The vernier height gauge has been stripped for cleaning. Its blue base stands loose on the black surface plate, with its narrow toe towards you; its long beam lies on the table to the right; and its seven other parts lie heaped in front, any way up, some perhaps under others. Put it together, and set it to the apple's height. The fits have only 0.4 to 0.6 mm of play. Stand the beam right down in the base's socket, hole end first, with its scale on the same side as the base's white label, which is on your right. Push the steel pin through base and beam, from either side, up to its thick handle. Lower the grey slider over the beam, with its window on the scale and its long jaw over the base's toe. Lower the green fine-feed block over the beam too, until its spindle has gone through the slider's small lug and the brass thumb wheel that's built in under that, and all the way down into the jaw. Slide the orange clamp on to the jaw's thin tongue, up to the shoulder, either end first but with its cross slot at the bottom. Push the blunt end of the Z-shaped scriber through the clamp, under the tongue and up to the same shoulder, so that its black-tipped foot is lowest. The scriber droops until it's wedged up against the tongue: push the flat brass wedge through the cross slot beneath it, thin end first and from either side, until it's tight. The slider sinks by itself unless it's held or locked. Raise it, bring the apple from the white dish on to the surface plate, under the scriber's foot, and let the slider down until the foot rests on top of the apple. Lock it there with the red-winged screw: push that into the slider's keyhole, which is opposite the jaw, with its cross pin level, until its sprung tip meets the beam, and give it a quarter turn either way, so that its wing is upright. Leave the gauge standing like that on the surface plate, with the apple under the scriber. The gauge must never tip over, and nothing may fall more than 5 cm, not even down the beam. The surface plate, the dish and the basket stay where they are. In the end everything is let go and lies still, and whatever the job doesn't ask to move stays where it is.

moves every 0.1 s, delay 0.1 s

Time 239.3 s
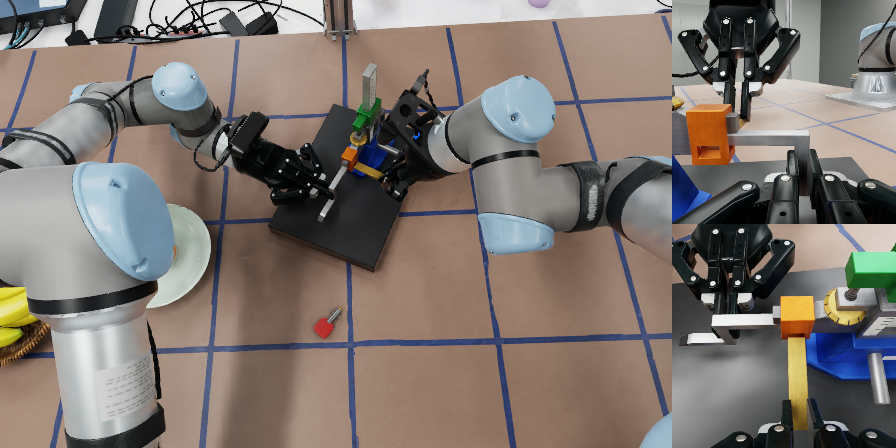C565 R511676355457587524549500587014 L488680349588500453453500412010

R497500501
R498499502
R498499502
R498499502
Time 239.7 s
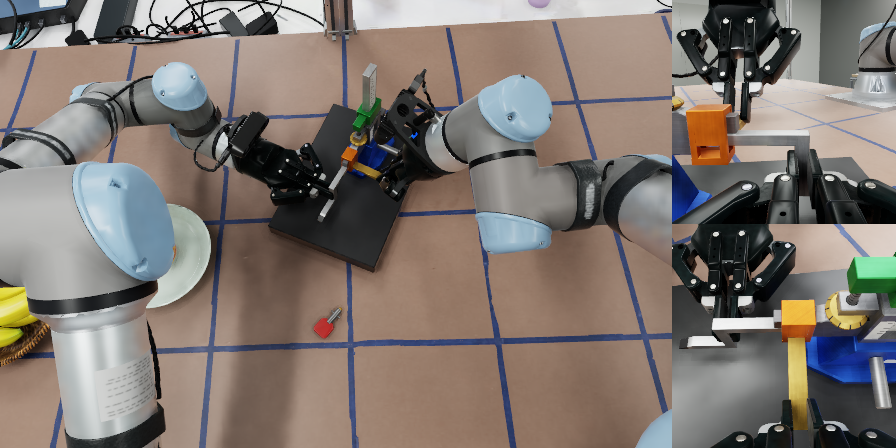C565 R510676355457587524548500587014 L488680349588500453453500412010

R498500501
R498500501
R498500501
R498500501
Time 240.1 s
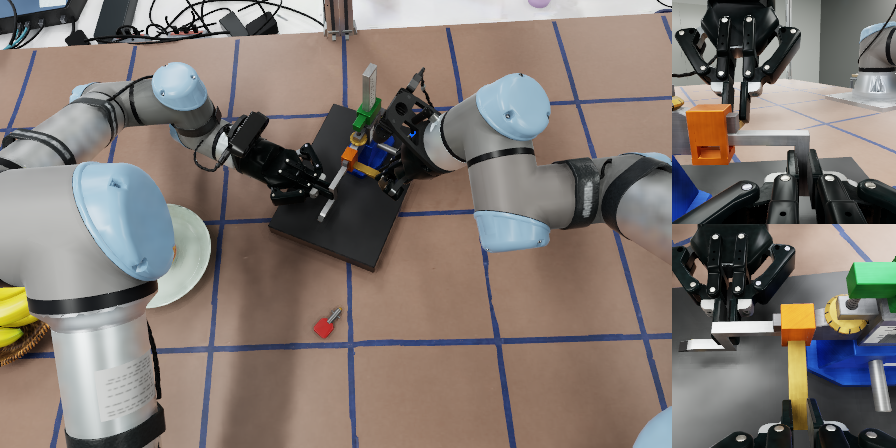C565 R509676356457587524548500587014 L488680349588500453453500412010

R497500501
R498500501
hold
hold
